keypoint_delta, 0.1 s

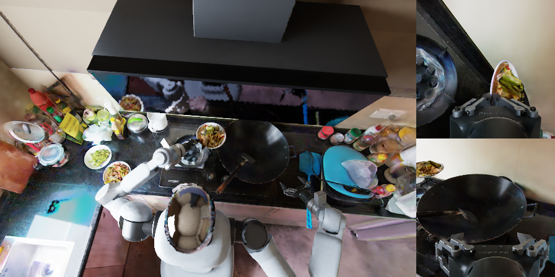R 442 1108 354, -26 58 77, 95 1 32, 102. L -29 1133 593, 54 56 62, 54 -80 25, 4. Camera 1394, 2 88 47, 100 -2 0

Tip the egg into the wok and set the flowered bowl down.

L556503531501512488502503493
